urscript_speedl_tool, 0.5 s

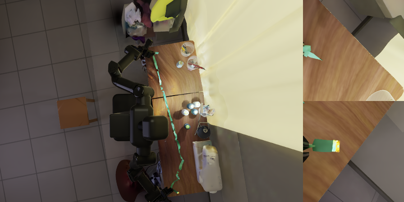R 190 1949 -781, 63 77 -10, -53 34 -78, 7. L 20 1941 491, 58 80 15, 67 -36 -65, 7. Camera 1994, 0 100 2, 100 0 0

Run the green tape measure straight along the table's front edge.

speedl(in_tool([0.000, 0.001, 0.001, 0.02, 0.01, 0.00]), a=5) # right
rq_move(255) # right
speedl(in_tool([0.011, -0.024, 0.002, 0.03, 0.02, -0.06]), a=5) # left
rq_move(255) # left
